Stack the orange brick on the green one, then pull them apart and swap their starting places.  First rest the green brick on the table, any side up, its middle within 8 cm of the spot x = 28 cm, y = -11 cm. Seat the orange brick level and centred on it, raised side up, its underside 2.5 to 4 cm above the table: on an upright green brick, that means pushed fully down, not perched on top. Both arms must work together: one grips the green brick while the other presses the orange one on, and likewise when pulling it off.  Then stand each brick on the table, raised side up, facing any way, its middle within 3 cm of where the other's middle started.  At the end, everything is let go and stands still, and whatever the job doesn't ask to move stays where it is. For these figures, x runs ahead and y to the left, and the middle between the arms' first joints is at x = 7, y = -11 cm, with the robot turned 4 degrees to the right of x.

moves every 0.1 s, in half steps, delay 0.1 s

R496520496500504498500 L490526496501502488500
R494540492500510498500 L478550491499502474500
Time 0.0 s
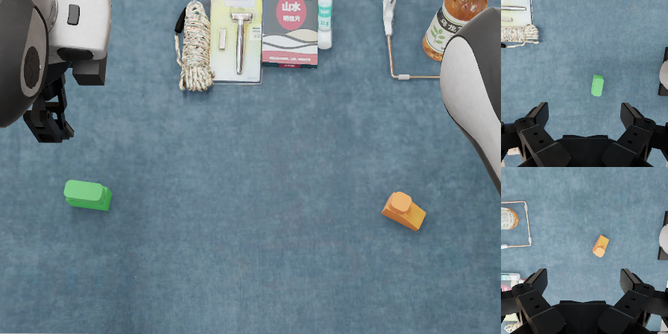C571 R573676330498600500500500400085e574592212 L449675332500600502500502400085e448591212

R491564486500516496500 L469576486498504462500
R487586479498520494500 L465596482498504454500
R487580479498518494500 L473586487498504460500
R487586477498520494500 L477586489496504462500
R489590477498522494500 L478586493496506460500
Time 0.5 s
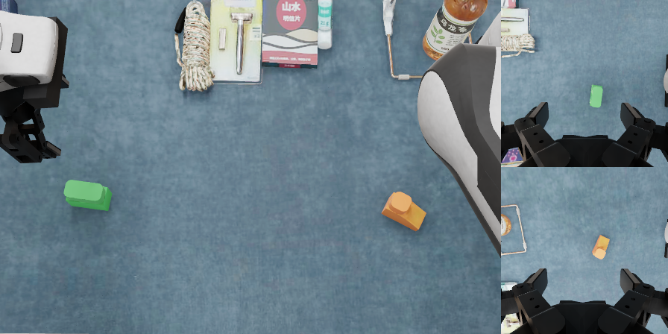C571 R571687328501600500491500400085e573591212 L443687328523597502499502400085e444590215

R491582482498520494500 L480576497496506466500
R489588479496522494500 L476584497496506464500
R487594479496524494500 L476588497496506462500
R489584481496522496500 L482580499496506466500
R487592479496522496500 L476586497494506464500
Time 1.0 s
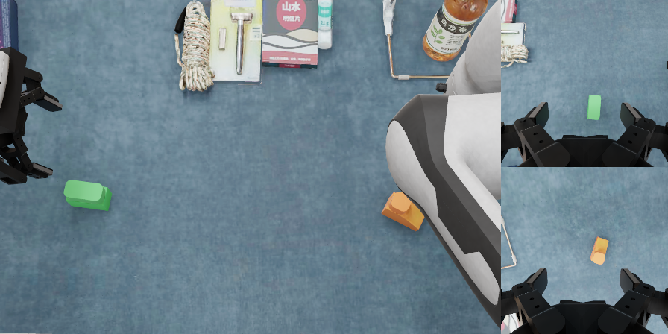C571 R569701325506600500479501402085e571590215 L438700326546589501496503400085e439587225

R487596479496524496500 L472588499494506462500
R487586481496520496500 L472576503494506468500
R487590479494522496500 L466582500492506468500
R485596477494524496500 L464586498490508465500
R487586481494522498500 L466578500490508469500
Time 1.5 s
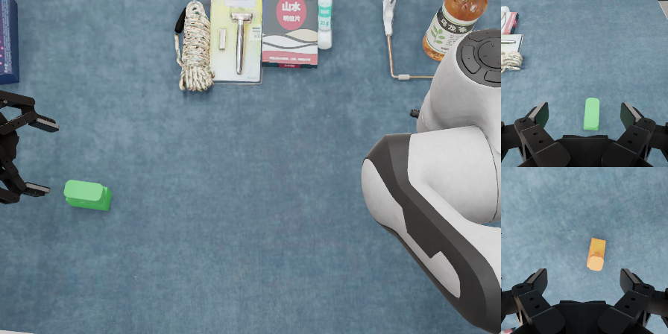C571 R567715322510600499468502405085e569587224 L434712324566575500496504400085e436585247

R487582479494520498500 L460584498489510471500
R489574481494518498500 L460582498489510473500
R491566484496516498500 L464576498491510474500
R493556486496514498500 L466568496491508478500
R495546488496512498500 L470560497493506480500
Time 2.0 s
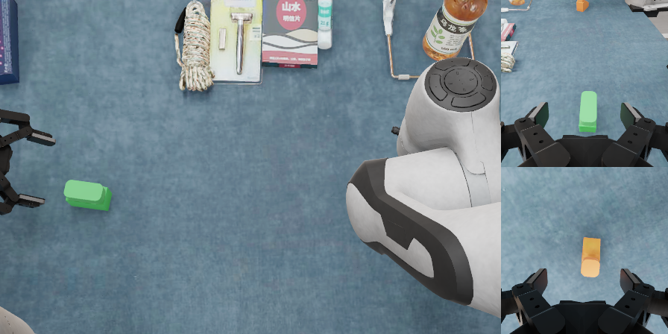C571 R565727319511599496459501409085e567585236 L429723323578562495492501400085e437589277

R499538488496510498500 L476548499495504482500
R500532490498508498500 L482538501499504484500
R500528492498506498500 L486530501499502486500
R500528492 L488526501501502486500
R502528490498504496500 L490524501501500486500
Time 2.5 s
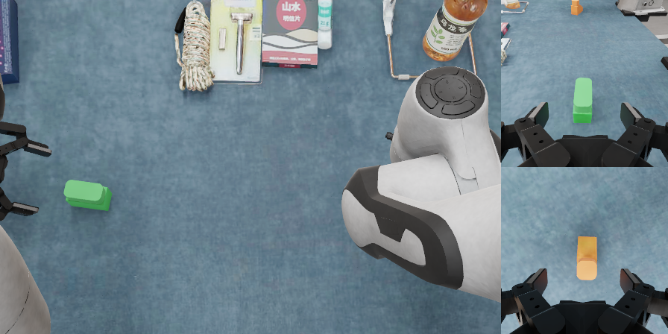C571 R564730318511599495455500411085e567584242 L426729322582556491490499400085e436597292

R502528490498504496500 L490526501501500486500
R502524490 L490524501499500488500
R502520490 L492520502500500490500
R502516492 L496516504500500492500
R502514492 L498512504500500494500
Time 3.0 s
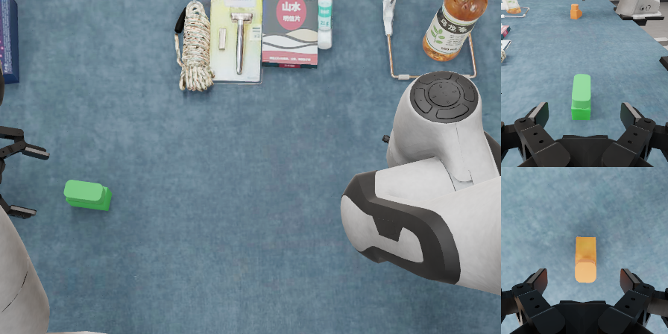C571 R564733318511599495453501411085e566584245 L425732321585552491490499401085e433601297

R502512492 L500510504
R502512492 L500508504
R502512492 L498510502
R502510494 L498508500
R500506498 L498506500
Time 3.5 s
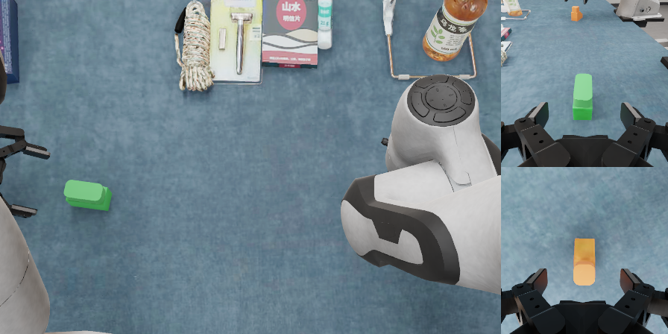C571 R564734317512599494453501412085e566584246 L425733322586550491490500401085e433602299

hold
hold
R500496502 L500496502
R500496502 L502496500
R500496502 L502496500
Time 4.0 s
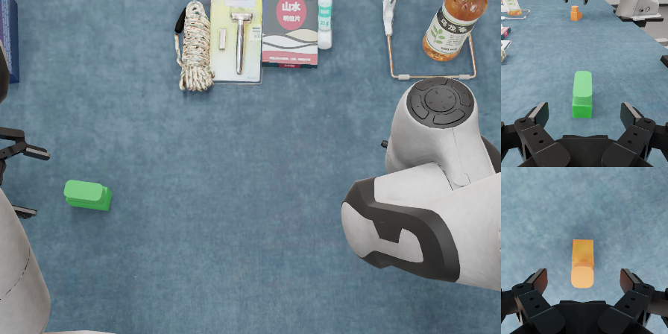C571 R564735317512599494453500412085e566584247 L424733322586550491490500401085e433604301

R500496502 L502496500
R500496502 L502496500
R500496502 L502496500
R500496502 L502496500
R500496502 L502496500
R500496502 L502496500
L502496500
L502496500
L502496500
L502496500
L502496500
L502496500
R504514498498500500475 L512512499500500500475
R506530496498500500475 L522526497500502500475
R506544496498502500476 L530540498500502500478
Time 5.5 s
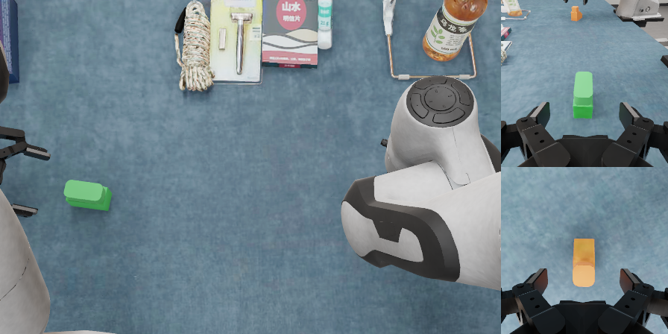C571 R564735317513599494453501412077e567584248 L425733322586550491490500401074e433604301

R504554494498502502490 L530550496500504502494
R498558492 L524552493
R494556492496502506500 L516552493
R492544492496502506500 L506544490
R490538496498502506500 L502544490
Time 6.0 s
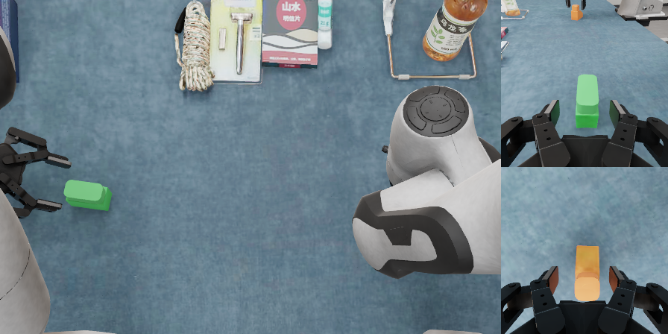C571 R567741317515599494453502412060e568584256 L431737323586549491489500401060e434604302

R490534500498502506500 L502544490
R490532501500502506500 L504546492
R490534501498502506500 L506548492
R488534501498502508500 L506548490
R486532501498502508500 L502544490
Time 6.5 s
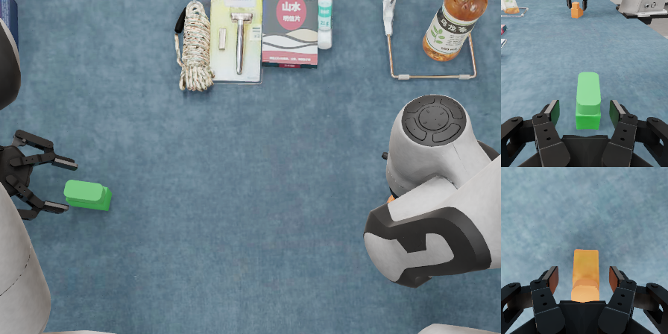C571 R568743316516599495453503412060e570585261 L433740323586550491489500401060e434605303

R486528501498502508500 L499540490
R486522501498502508500 L497534490
R486520503498502508500 L494532492
R488516503498500508500 L494530492
R488516503498500506500 L494530492
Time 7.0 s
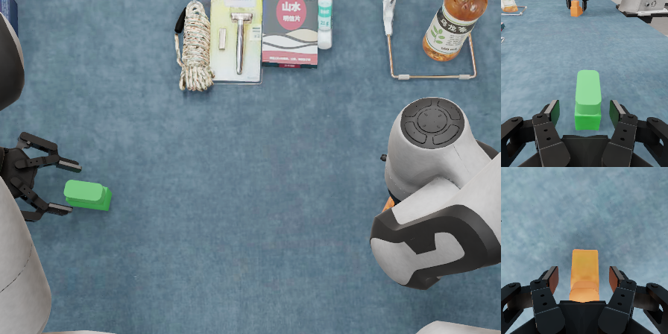C571 R567745316515599495453503412060e571586265 L434741322586550491489500401060e434607304

R490516501496500506500 L494528492
R492512500 L496520496
R496508500 L496512500
L496504506
L496498508
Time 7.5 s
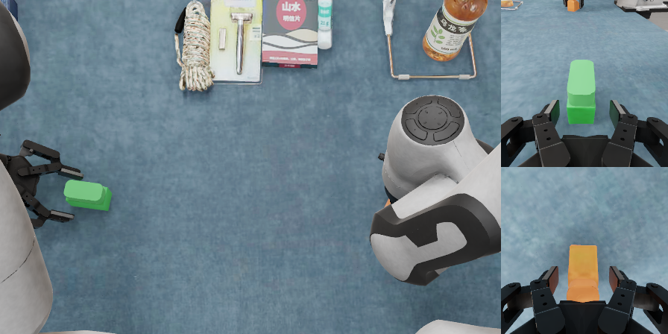C571 R565747316512599493452500412060e573586269 L433746321586550489488500401060e434609307

R504496500 L498494506
R504494500 L500494504
R504494500 L502494500
R504494500 L504494498
R504494500 L504494498
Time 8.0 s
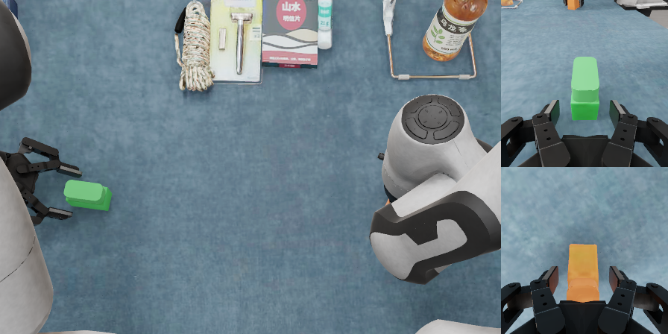C571 R565748316512599493453499412060e573587269 L433746322586551489488500401060e434609307

R504494500 L504494498
R504494500 L502494498
R504494500 L502494498
R502496498 L502496498
R502496498 L502496498
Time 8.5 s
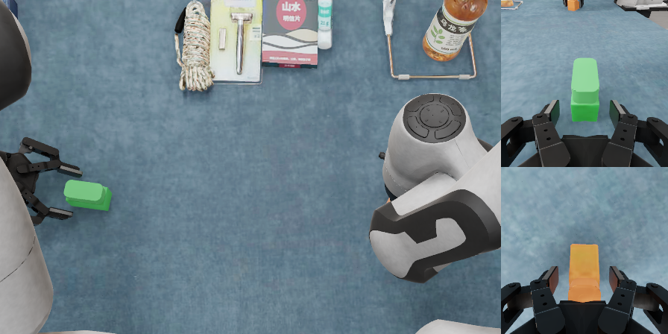C571 R566747317512599493453500412060e573587269 L433745322586550489488500401060e434609307

R502498496 L500496498
R500500494 L500496498
R500500492 L500496498
R500500492 L500496498
R500500494 L500496498
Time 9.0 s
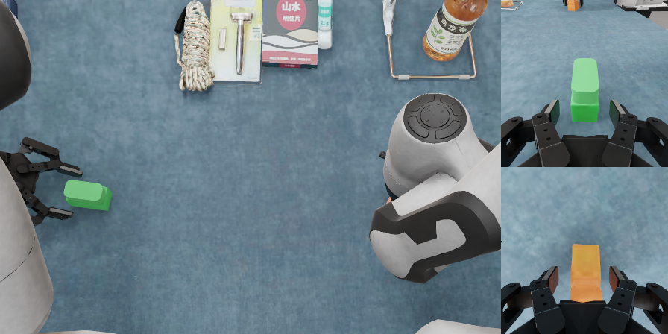C571 R566747317512599493453500412060e573586268 L433745322586550489488500401060e434609307

L500496498
L500496498
L500496500
L500496500
R498500502500500500460 L500496500500502500460
R498500500500502500460 L500496500500502500460
